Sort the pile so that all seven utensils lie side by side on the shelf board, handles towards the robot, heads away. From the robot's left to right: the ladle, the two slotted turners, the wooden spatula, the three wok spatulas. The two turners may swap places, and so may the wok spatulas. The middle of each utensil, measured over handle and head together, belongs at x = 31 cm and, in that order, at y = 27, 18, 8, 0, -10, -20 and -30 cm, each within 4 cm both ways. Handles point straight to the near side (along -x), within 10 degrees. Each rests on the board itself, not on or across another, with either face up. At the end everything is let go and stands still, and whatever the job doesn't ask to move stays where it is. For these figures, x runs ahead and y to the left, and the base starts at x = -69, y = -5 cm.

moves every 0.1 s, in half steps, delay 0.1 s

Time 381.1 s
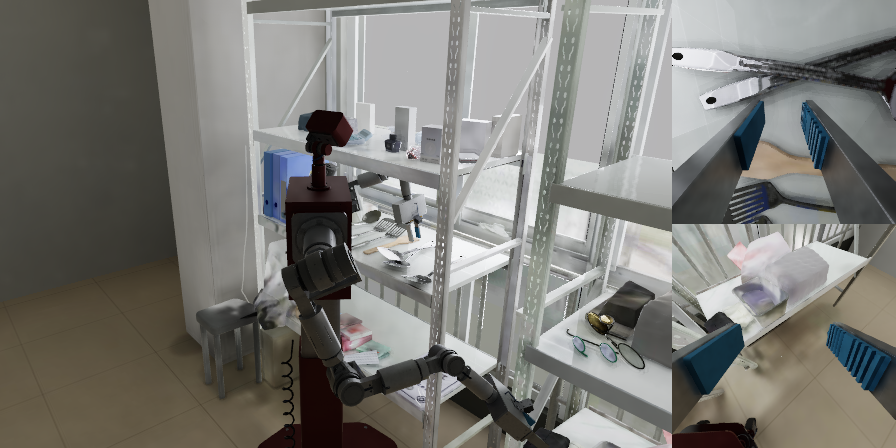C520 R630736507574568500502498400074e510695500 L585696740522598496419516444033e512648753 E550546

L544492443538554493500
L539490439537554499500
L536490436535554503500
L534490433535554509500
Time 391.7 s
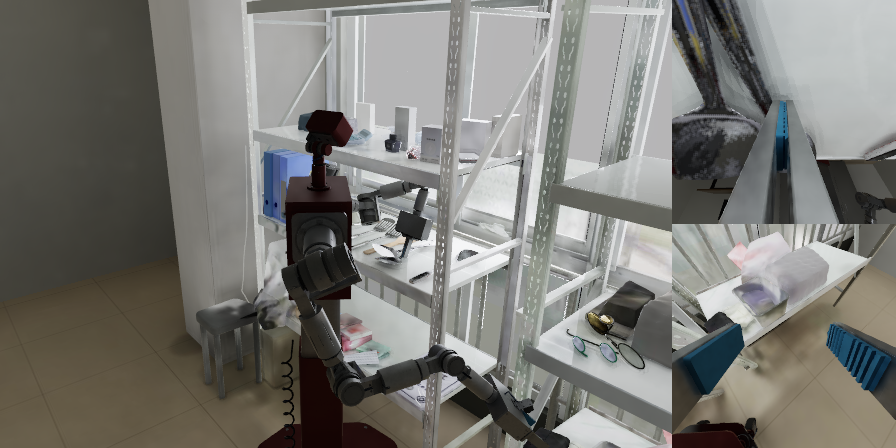C520 R630736507574568500502498400074e510695500 L569706716473594478561499421000e531654738 E550546

L507470492
L515460503488522494500
L522456516476544486500
L526468523468550482500
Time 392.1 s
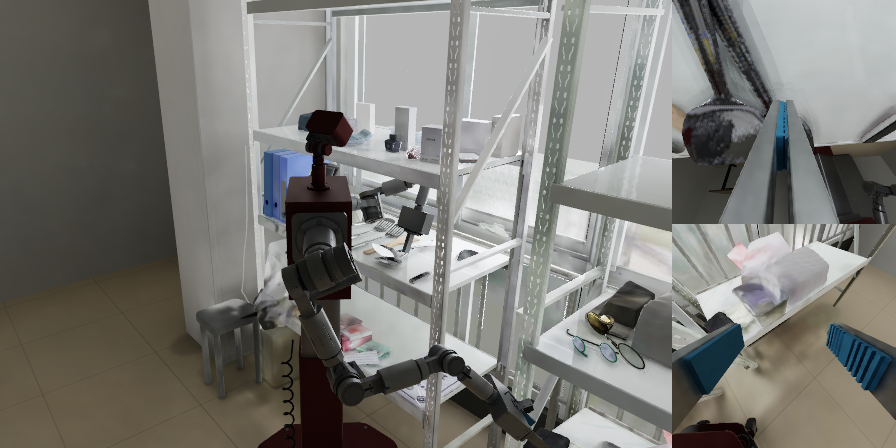C520 R630736507574568500502498400074e510695500 L571699716473593475551492414000e534651738 E550546

L526482523465550481500
L527492522467546480500
L527496522467544477500
L527498522468544472500
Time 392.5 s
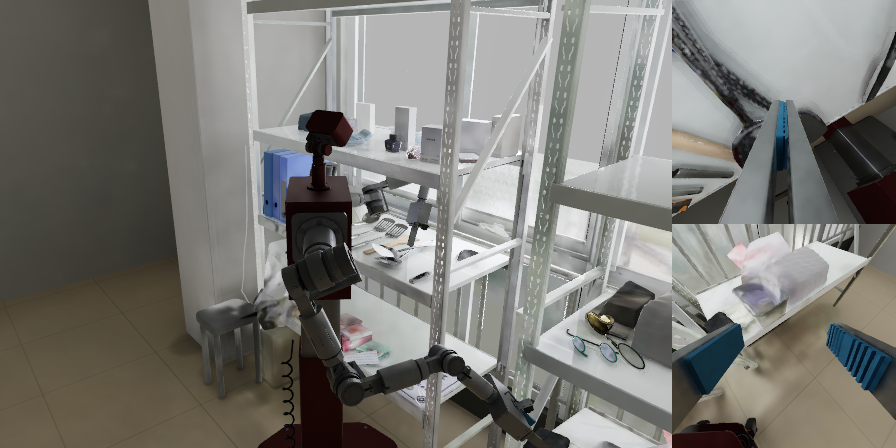C520 R630736507574568500502498400074e510695500 L576695721475589462513464408000e536645738 E550546

L527498522469546466500
L527500522473548455514
L529500521478548446507
L526498520486550440500
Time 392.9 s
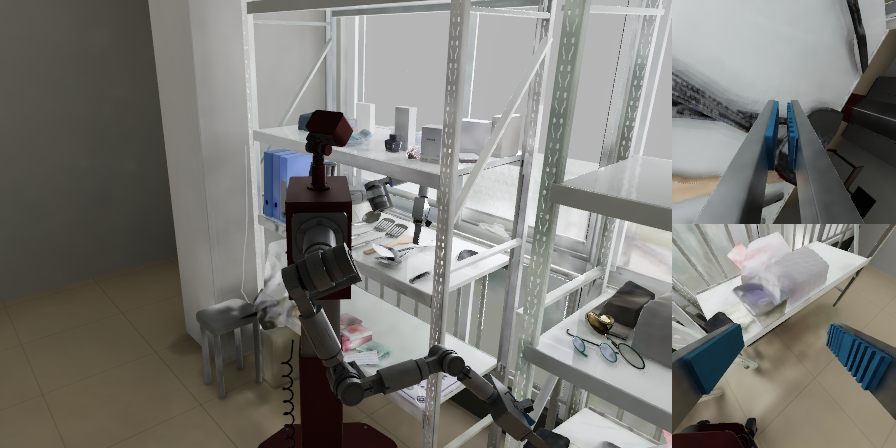C520 R629736507574568500502498400074e510695500 L583695726487586450459449424008e536642740 E550546

L524498517492548438500
L521498517501548436508
L520498515509548434508
L515498513520548438508
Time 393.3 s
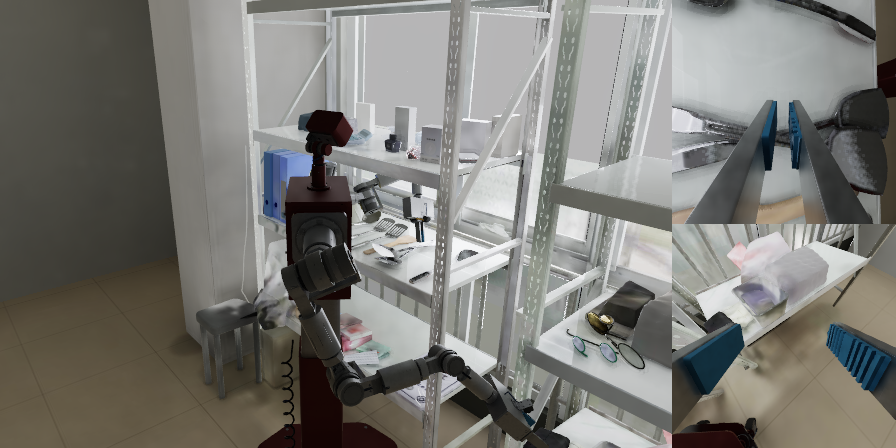C520 R629736507574568500502498400074e510695500 L588694729507586450420475445012e526647746 E550546

L513498513527550441505
L511500511535552447506
L510500513541552455505
L509498511547554463507
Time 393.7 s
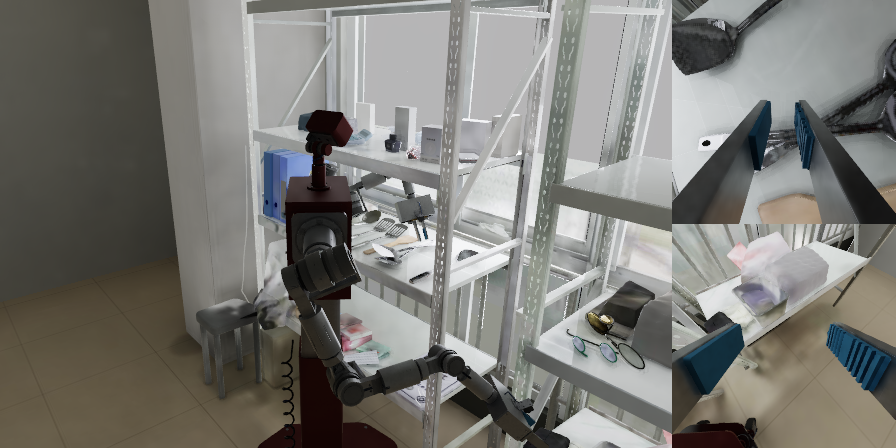C520 R629736507574568500502498400074e510695500 L591693731527589463404522482022e513652752 E550546

L508498514551556468505
L509498515554558475506
L509498515556558481505
L514496517555560490500
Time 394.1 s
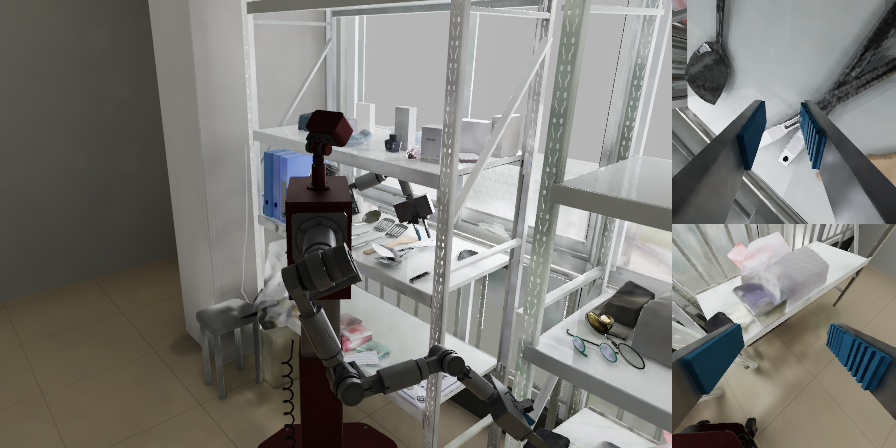C520 R630736507574568500502498400074e510695500 L593693734536592484415539535031e509652753 E550546

L516494521556560497500
L520492522556560500500
L520492522552562502500
L518494519541550504500
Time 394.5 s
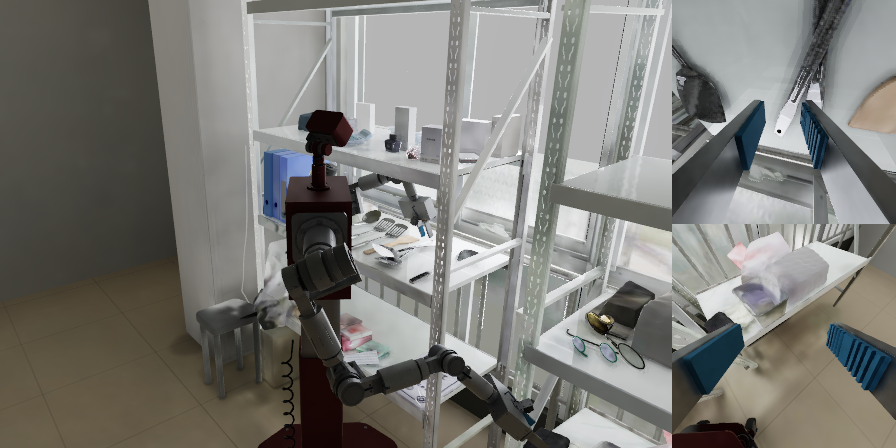C520 R630736507574568500502498400074e510695500 L596692739537593506444517581032e513649752 E550546

L514496515530540502500
L509498508516522501500
L502500503503504500500
hold
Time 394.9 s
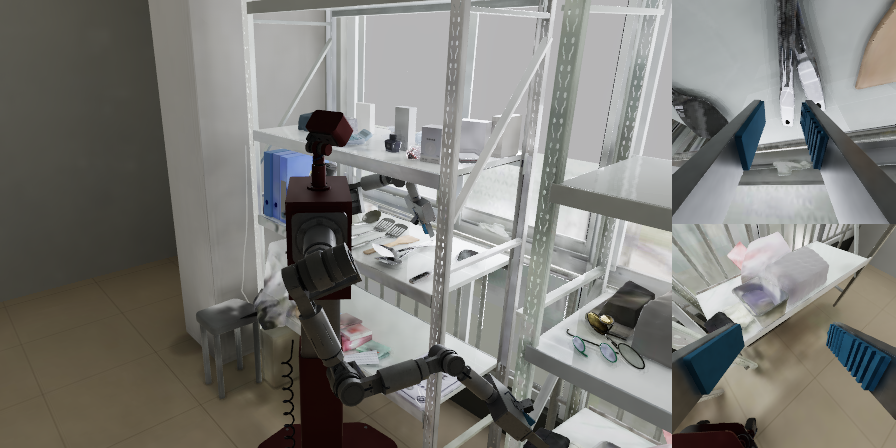C520 R630736507574568500502498400074e510695500 L598691741538591514465500594032e516648752 E550546

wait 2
L512510506500500503500
L526520510499498506500
L527530509
L525538509498498504500
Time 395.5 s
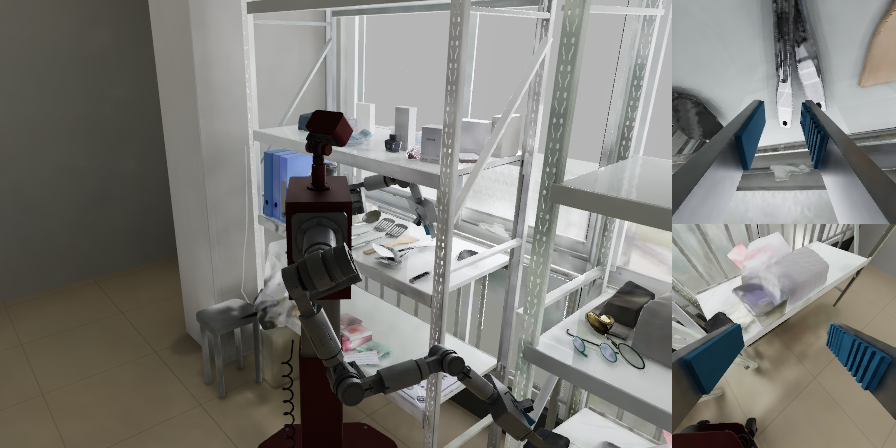C520 R630736507574568500502498400074e510695500 L602693743536592514464500593032e518648751 E550546

L520540510
L518542506
L511538504500500503500
L507532502
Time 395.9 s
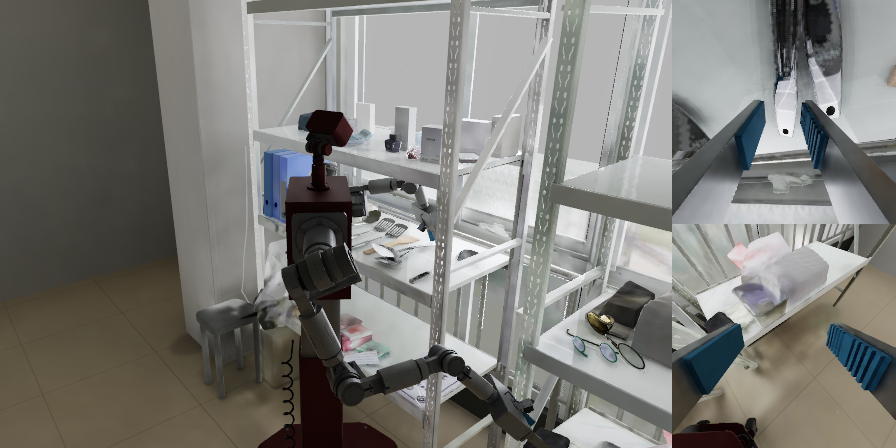C520 R630736507574568500502498400074e510695500 L606701745535593513463500593032e520649749 E550546

L504522502
L500514500
L500506500
hold
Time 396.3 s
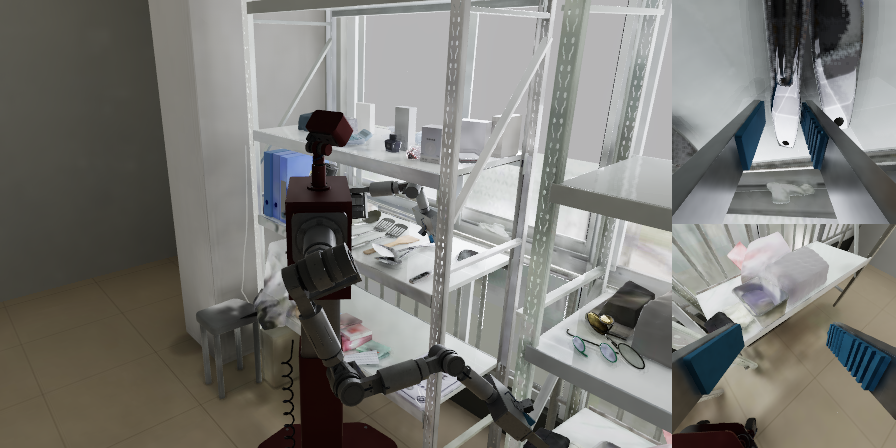C520 R630736507574568500502498400074e510695500 L607705745534593513463500593032e521651748 E550546

L500500500500500500468
L500500500500500500468
L500502500500500500478
L500502500500500500478
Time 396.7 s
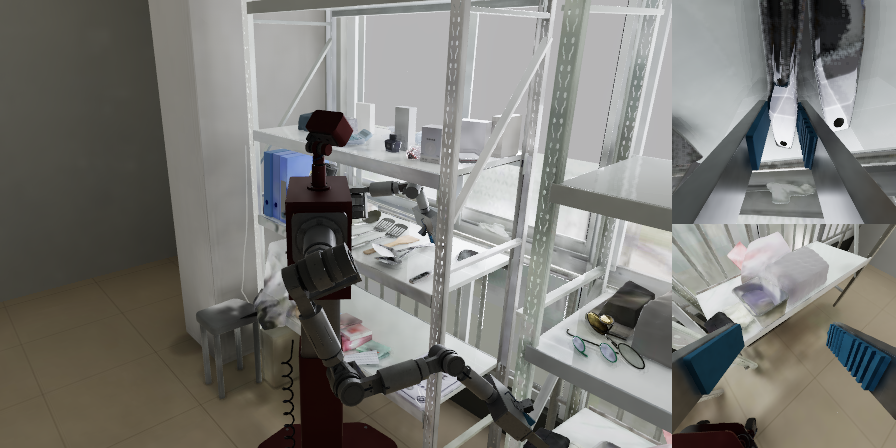C520 R630736507574568500502498400074e510695500 L607705745534593513463500593023e521651748 E550546

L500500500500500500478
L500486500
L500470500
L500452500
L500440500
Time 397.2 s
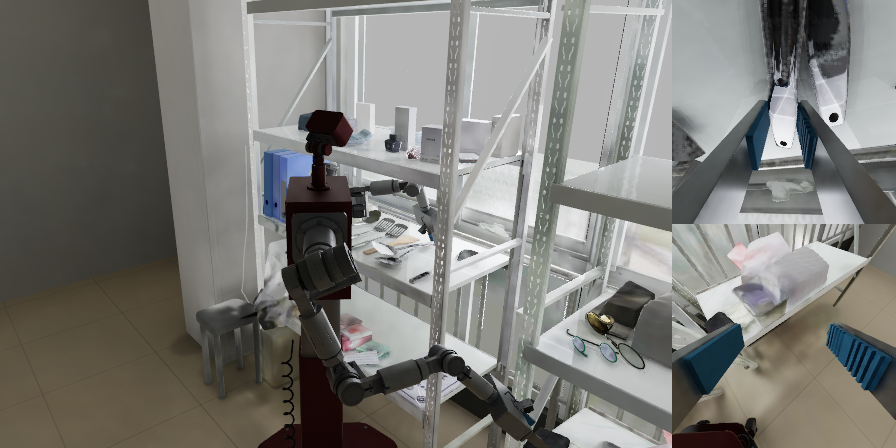C520 R630736507574568500502498400074e510695500 L606702745533593514463499593023e522649748 E550546

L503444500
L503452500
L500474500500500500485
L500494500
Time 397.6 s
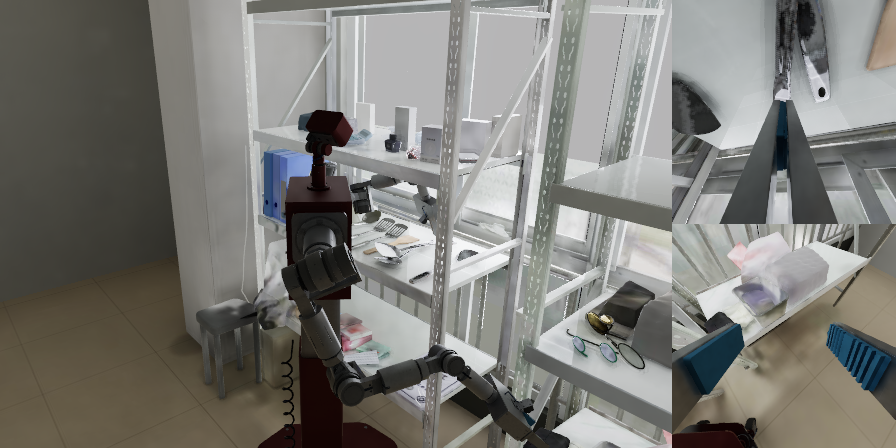C520 R630736507574568500502498400074e510695500 L607691745534593514463500593000e524645748 E550546

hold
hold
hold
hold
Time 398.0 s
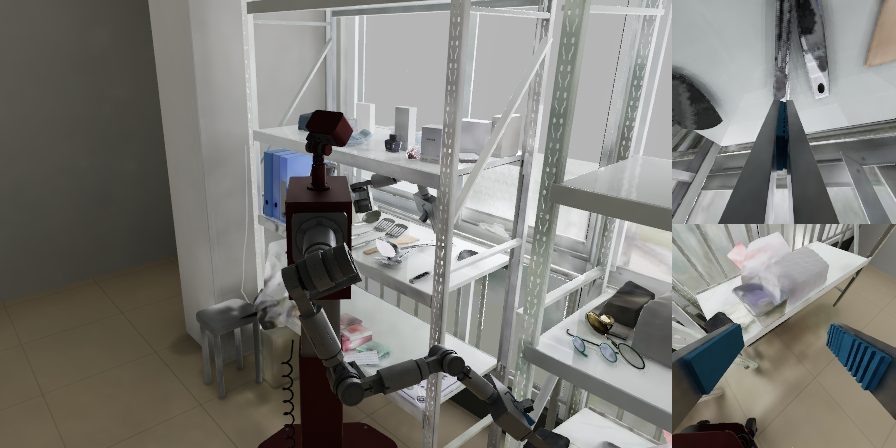C520 R630736507574568500502498400074e510695500 L607690745534593514463500593000e524645748 E550546

hold
L494502495507502502515
L489504489515504503515
L484506482523504507522
L478508479529506511515
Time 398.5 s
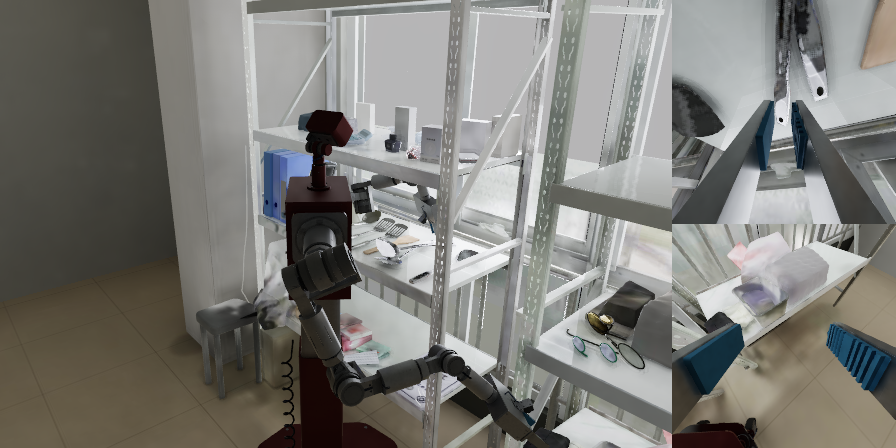C520 R630736507574568500502498400074e510695500 L605691743532593520465492593020e525645747 E550546

L477508477529508511505
L478508479529506511500
L486504485522504508500
L491502489514504505500
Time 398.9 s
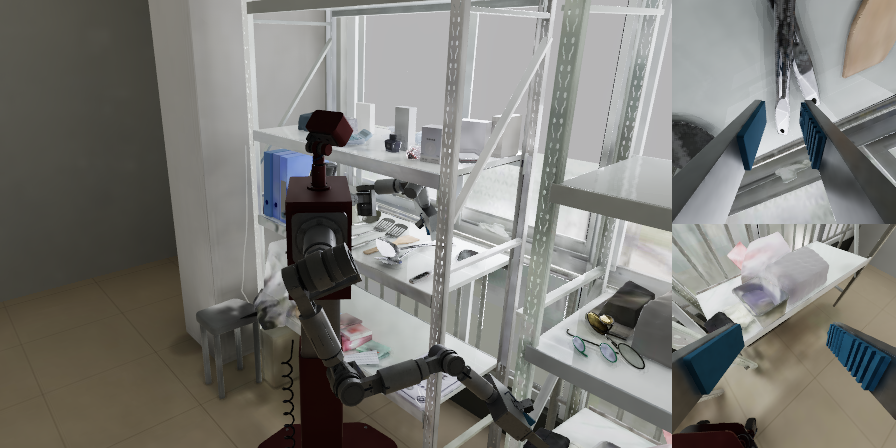C520 R630736507574568500502498400074e510695500 L600693739526589537471471591030e530646743 E550546

L496502495507502502500
hold
hold
hold
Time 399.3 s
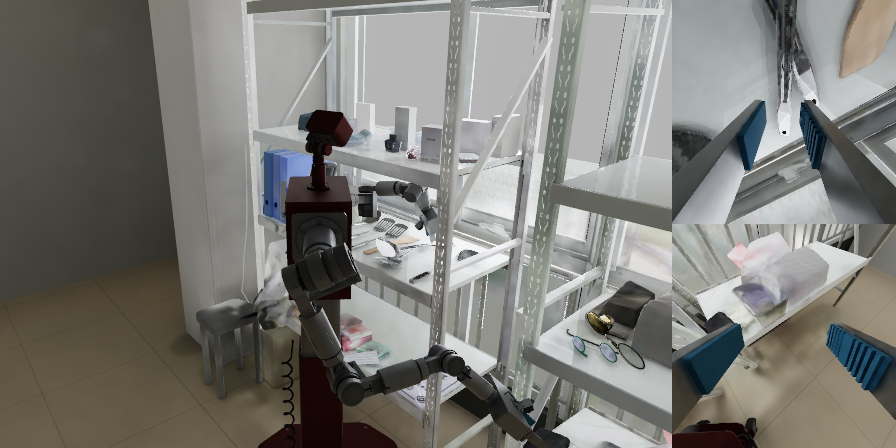C520 R630736507574568500502498400074e510695500 L599693738525588541472466590030e532647741 E550546

hold
L501506502508498501500
L504512505516498505500
L507522509515500506500
L508530514511500504500
L504532515
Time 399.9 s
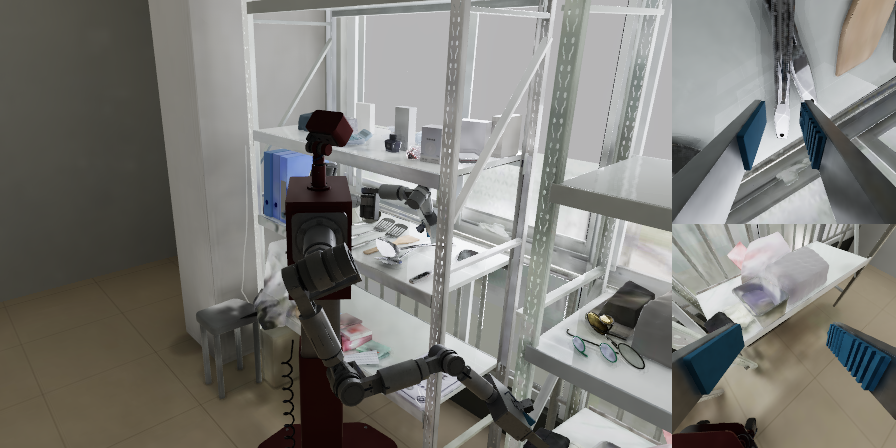C520 R630736507574568500502498400074e510695500 L600696740522584549472457586030e534647739 E550546

L499530516
L497524512
L497520510
L499512506
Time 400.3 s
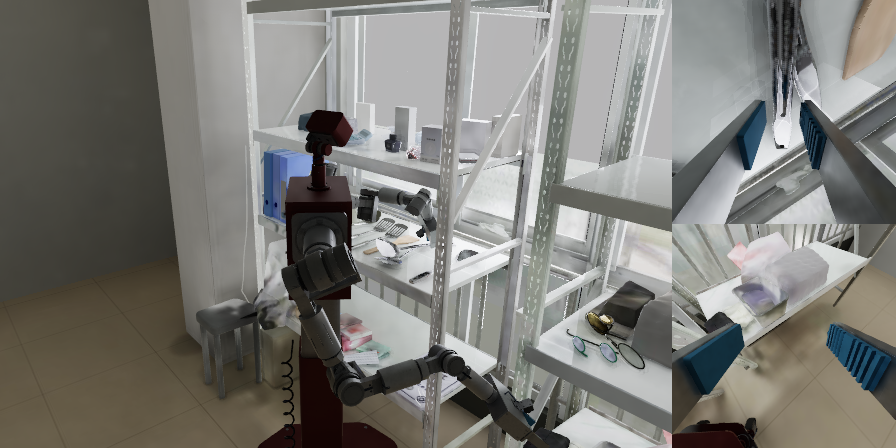C520 R630736507574568500502498400074e510695500 L601702742522584550472456585030e533649739 E550546

L500506503
L498504501500500500470
L498502501500500500470
L500500500500500500484
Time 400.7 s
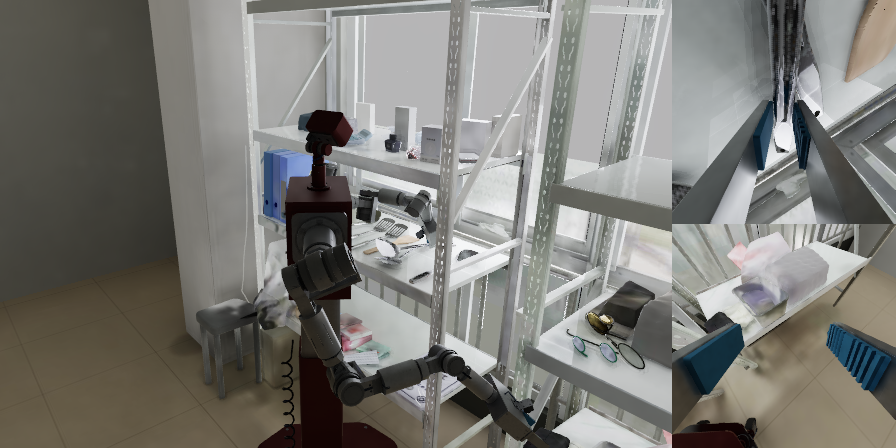C520 R630736507574568500502498400074e510695500 L601703743522584550472456585017e532649740 E550546

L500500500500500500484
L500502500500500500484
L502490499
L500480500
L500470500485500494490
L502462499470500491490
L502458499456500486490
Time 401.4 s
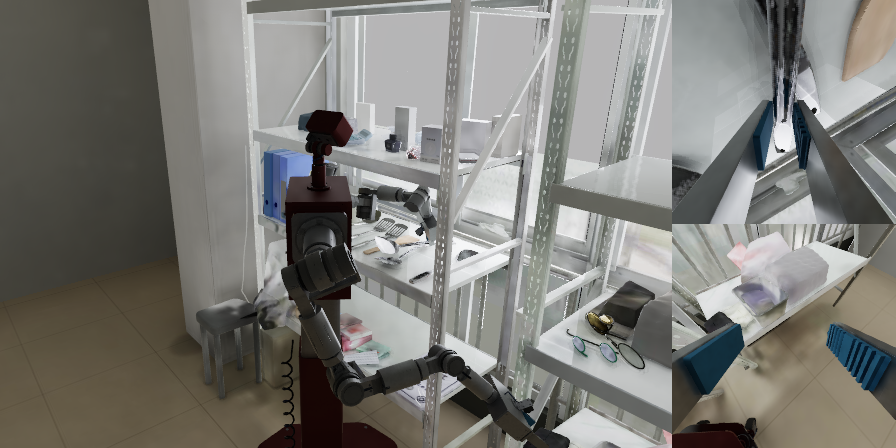C520 R629736507574568500502498400074e510695500 L600699742523587544472463588017e530648742 E550546

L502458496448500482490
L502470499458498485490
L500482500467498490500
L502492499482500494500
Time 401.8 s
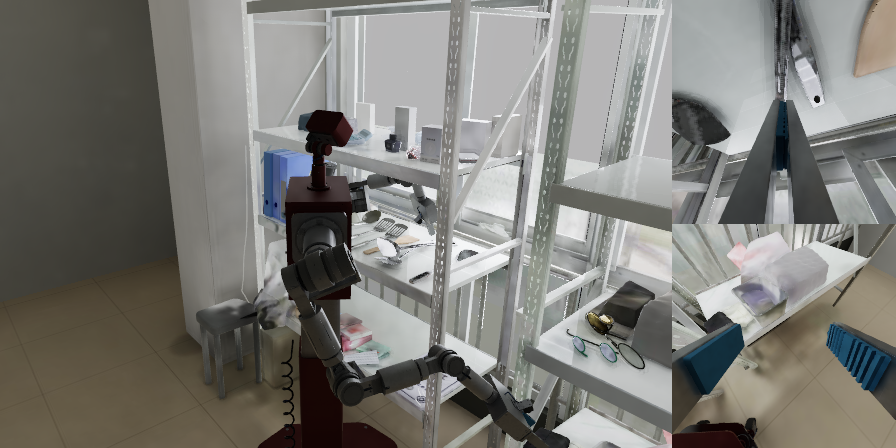C520 R629736507574568500501498400074e510695500 L601691742534593515469496595000e521645750 E550546

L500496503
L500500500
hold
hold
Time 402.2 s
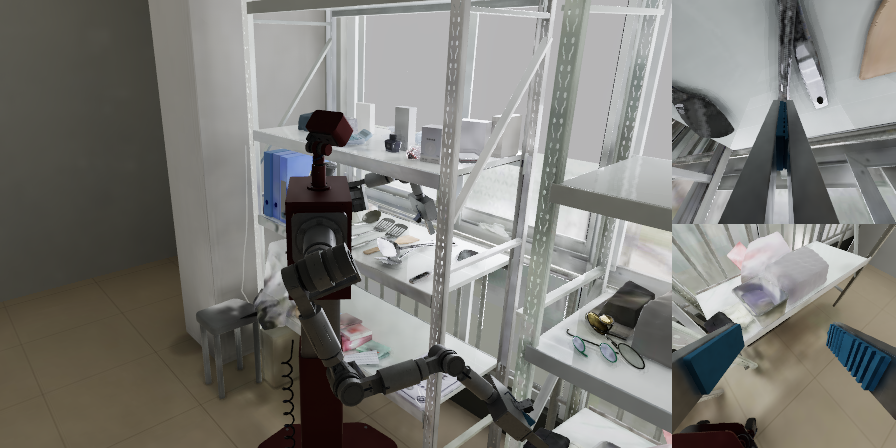C520 R629736507574568500502498400074e510695500 L601690742535593511469501595000e519645751 E550546

hold
L500504497514502505515
L502510493529502508515
L505516486545504513522
L505518481555504515515
L505520484549504515505
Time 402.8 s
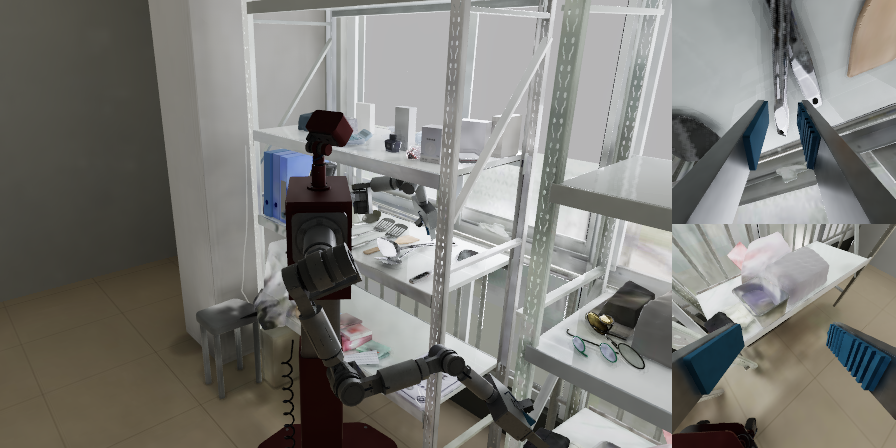C520 R630736507574568500502498400074e510695500 L601694741528590533471475592028e527645746 E550546

L504522492542504515500
L501524502522502508500
L499524508
L496518511
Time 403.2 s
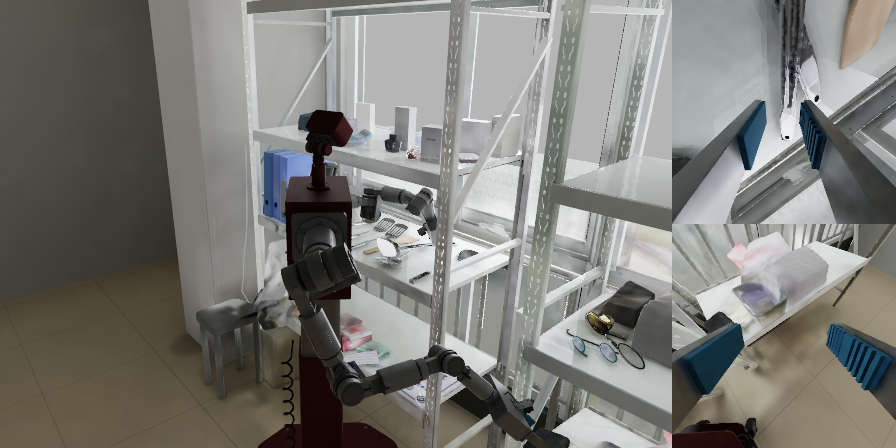C520 R629736507574568500501498400074e510695500 L602698739523582553477452585030e536647737 E550546

L498514507
L500508503
hold
hold
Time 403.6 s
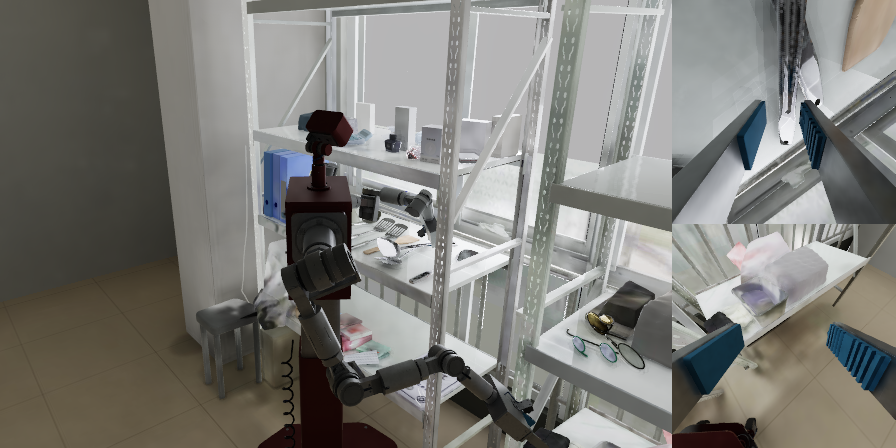C520 R629736507574568500501498400074e510695500 L602700740523582552477452585030e535648738 E550546

hold
L497500502
L495500504500502500500
L494502505
L494504505
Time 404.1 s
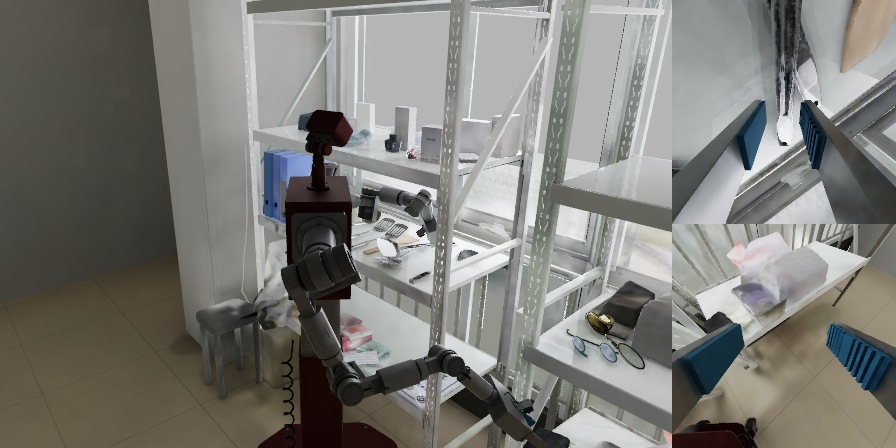C520 R629736507574568500501498400074e510695500 L601700741523582553477452585030e534648739 E550546

L495504504
L496504501
L496506501
L497506502
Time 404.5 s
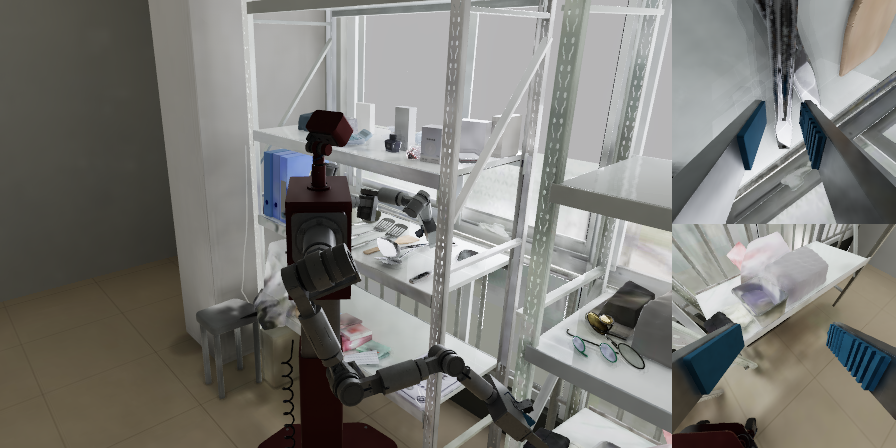C520 R629736507574568500501498400074e510695500 L600701741523582553477452585030e533648740 E550546

L500506503
L500506503
L500504503
L500504503
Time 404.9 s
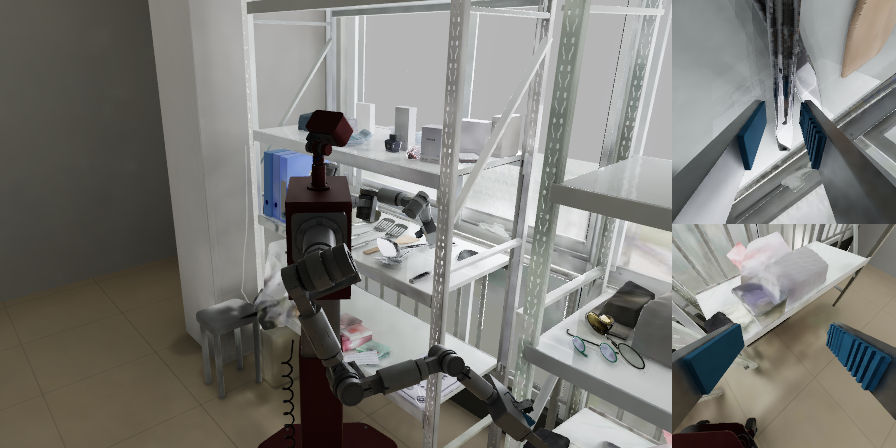C520 R629736507574568500501498400074e510695500 L600702742523582552477452585030e532649740 E550546

L498506501
L498506501
hold
hold
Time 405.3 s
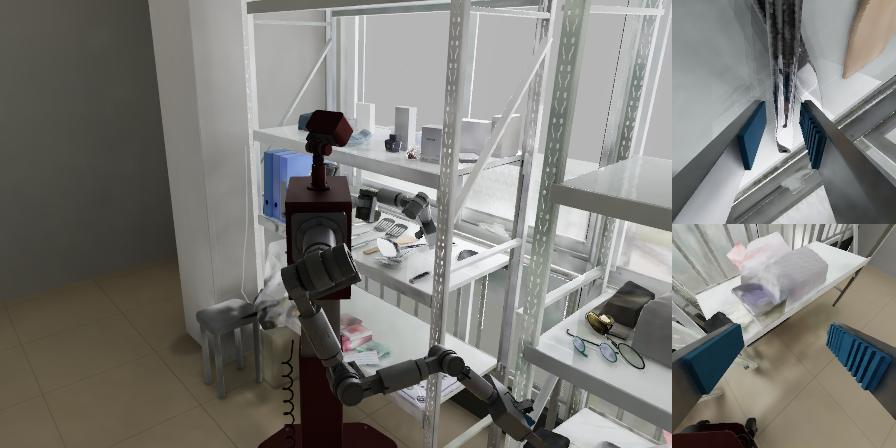C520 R629736507574568500501498400074e510695500 L600703742523582552477452585030e532649740 E550546

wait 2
L500500503500502500494
L498502504500502500494
L498504504
L500506503
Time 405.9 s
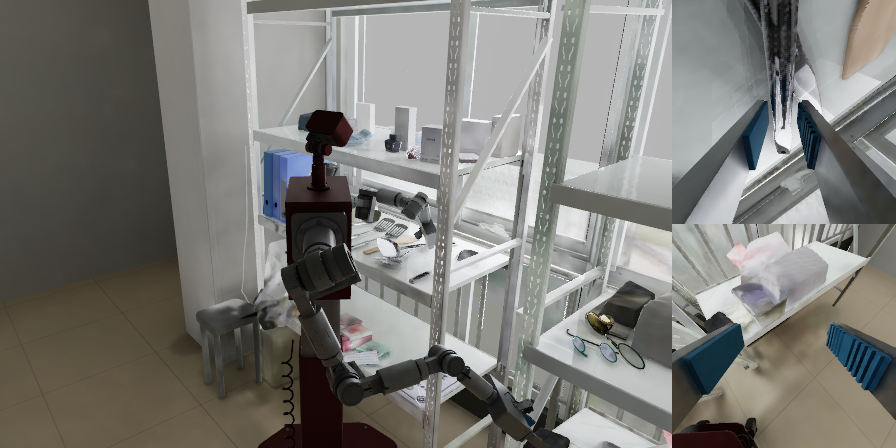C520 R629736507574568500501498400074e510695500 L599703743524582552477452585026e531649741 E550546

L501504502
L500504503
L500504503
hold
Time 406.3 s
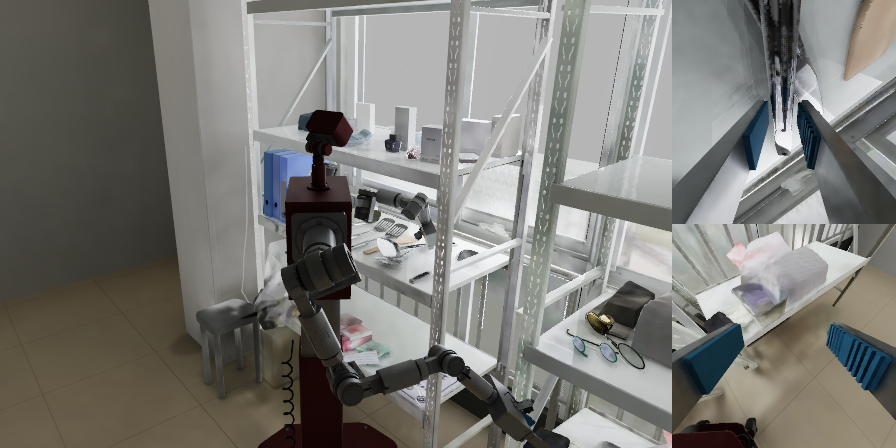C520 R629736507574568500501498400074e510695500 L600704743524582552477453585026e531649741 E550546

L498502501
L500504503
hold
hold
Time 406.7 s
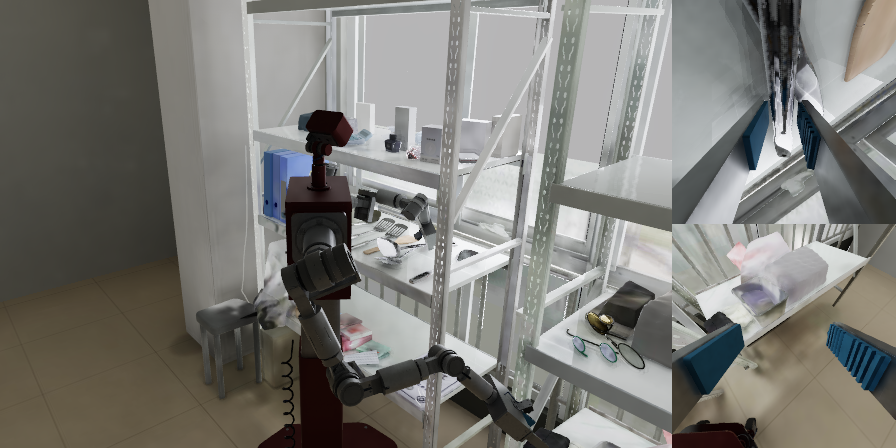C520 R629736507574568500501498400074e510695500 L599705743524582552477453585026e531649741 E550546

hold
hold
L500500500500500500475
L500500500500500500475
L500500500500500500484
